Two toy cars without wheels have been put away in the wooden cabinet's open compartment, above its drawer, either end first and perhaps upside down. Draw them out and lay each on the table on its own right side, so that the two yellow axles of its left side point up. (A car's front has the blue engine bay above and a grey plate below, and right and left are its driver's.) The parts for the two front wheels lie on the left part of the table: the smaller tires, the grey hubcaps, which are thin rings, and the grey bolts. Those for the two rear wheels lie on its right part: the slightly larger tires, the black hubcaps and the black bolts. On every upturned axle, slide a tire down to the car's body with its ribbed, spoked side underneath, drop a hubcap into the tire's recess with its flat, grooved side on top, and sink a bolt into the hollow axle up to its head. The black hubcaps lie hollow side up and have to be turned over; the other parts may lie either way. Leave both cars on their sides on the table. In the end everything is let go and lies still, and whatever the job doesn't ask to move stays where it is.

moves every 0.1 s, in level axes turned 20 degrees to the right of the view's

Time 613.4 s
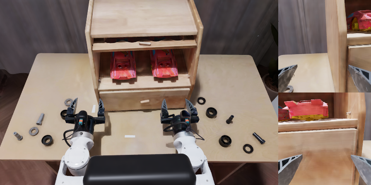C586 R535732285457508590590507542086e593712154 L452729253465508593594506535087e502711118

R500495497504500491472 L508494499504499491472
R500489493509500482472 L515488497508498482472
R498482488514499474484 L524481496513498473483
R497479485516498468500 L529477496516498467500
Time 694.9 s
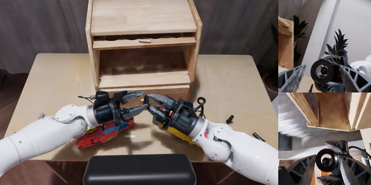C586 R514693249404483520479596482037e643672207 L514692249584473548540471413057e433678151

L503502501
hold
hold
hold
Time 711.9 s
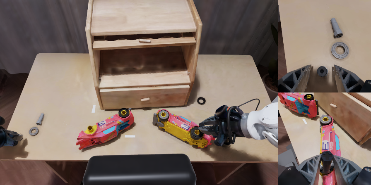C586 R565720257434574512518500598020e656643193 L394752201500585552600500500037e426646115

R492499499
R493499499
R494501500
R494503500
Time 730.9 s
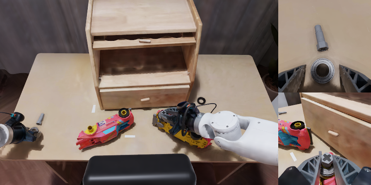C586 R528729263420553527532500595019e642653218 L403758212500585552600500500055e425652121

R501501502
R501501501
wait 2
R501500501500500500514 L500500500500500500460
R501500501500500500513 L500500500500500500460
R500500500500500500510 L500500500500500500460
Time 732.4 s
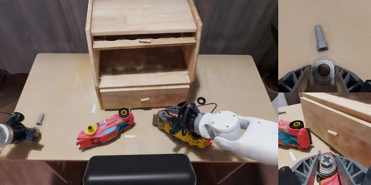C586 R529729264420554527532500595037e643653218 L403758211500585552600500500037e425651120

R500481500500500500535 L501483500
R507474505499500500521 L512471506502502500490
R515473510499501499500 L524465511504503499490
R530482521499503496500 L537463516505505499490
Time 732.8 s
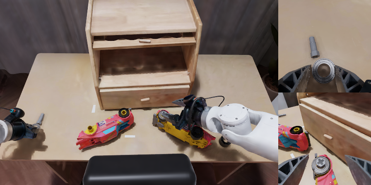C586 R534721266421556527533501594064e646649213 L409747213501584554600500498037e426647117

R540490526498504494500 L543464517505506499490
R551497535497506493500 L549464518506507498490
R554499537497506493500 L548463518507507499490
R557500539497507492500 L549464518506507499490
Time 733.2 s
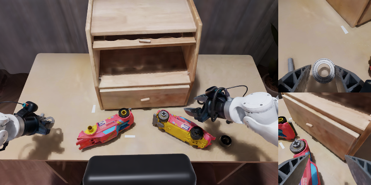C586 R553720278429565528539503592064e650646208 L428733220508580560599499488037e427642113

R557500539497506492500 L549464518506507498490
R555503533497506492500 L550469519506507498490
R553507526497507492500 L551475518506507499490
R546517506497506492500 L556484520506507499490
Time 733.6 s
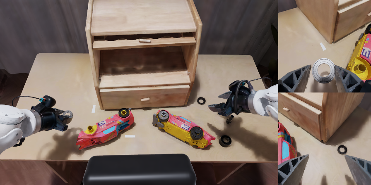C586 R575722289439574530547502589064e651645205 L448722228514574565598499479037e426643114

R542525491497506492500 L558490520506507498490
R537537471495506492500 L560495520506508498490
R532541461495505492500 L559498520506508498490
R526538461495504493500 L556503517506507498490
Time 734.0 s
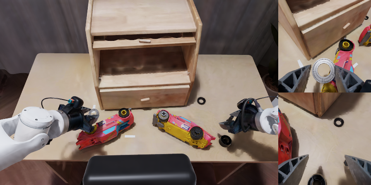C586 R590736279451581531554501584064e654644198 L471721237522568570595500470037e425652123

R522533466496504494500 L552505516505507498490
R516524475498502496500 L540510512504506498490e504531518
R511517481498501497500e501493498 L528514509504505499490e505528512
R506508491e500494501 L511515505502502499490
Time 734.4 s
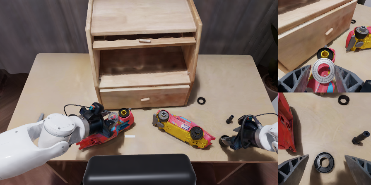C586 R596745270456585530557500582064e655642195 L486725241529563572592500462037e425662130

R501502496 L503513502
L498509500
L500503500
hold
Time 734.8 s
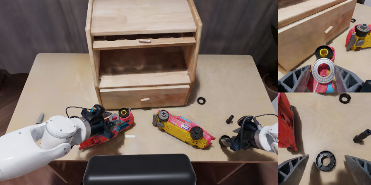C586 R596745269457585530557500582064e655642196 L486728241530563572592500462037e426664132

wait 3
R501506500 L503501510
R501512500 L507502519
R501518499 L508501523
R501519499 L506501522
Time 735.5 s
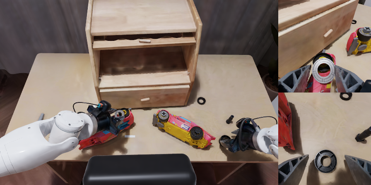C586 R596750270456585530557500582064e655643198 L489729248530563572592500461037e427669137

R501513499 L503501515
R501511499 L502501511
R501512500 L503500511
R501511499 L502501507
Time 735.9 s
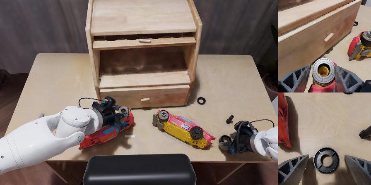C586 R596754269457585530557500582064e654644200 L491729253530563572592500461037e429672142

R501508499 L500502503
R500504500 L499503501
R500502500 L500504500
L500504499
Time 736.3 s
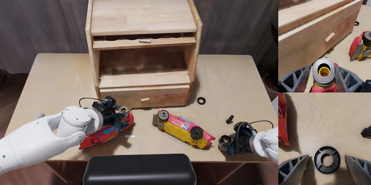C586 R596755269457585530557500582064e653645201 L491730253530563572592500462037e429672142

L500503499
L499502498
L499503497
L499503496
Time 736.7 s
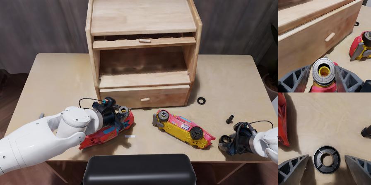C586 R596755269457585530557500582064e653645201 L490730253530562572592500462037e429672142

L499502495
L499503496494501503490
L500503499488501505490
L501501502486500506490
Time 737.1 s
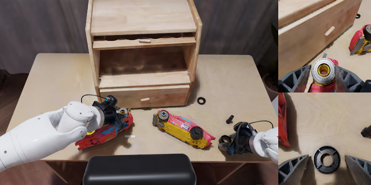C586 R596755269457585530557500582064e653645201 L490732252527572564592500461037e429672146

L500501502486500506490
L501501501487500505490
L500502501487500505490
L501502501492500503490
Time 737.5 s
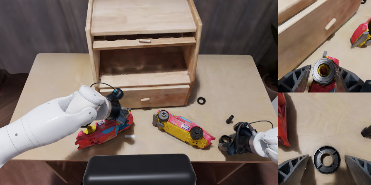C586 R596755269457585530557500582064e653645201 L490732253521584551592501461037e432673155

L501501502e497487510
Le495486505
L497503498
L498502498
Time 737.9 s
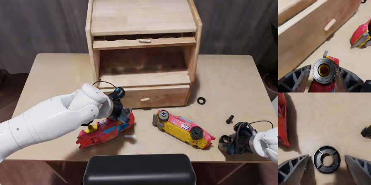C586 R596755269457585530557500582064e653645201 L491732253521584550592500461037e431671158

L498502498
L499502498
L499501499
L499501499
L499501499
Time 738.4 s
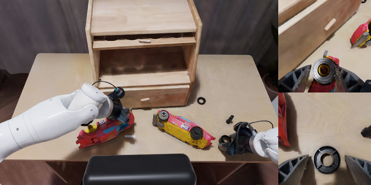C586 R596755269457585530557500582064e653645201 L491732253521584550592500461037e431671158

hold
hold
R500500500500500500460 L500501499500500500514
R500500500500500500460 L500501499500500500513
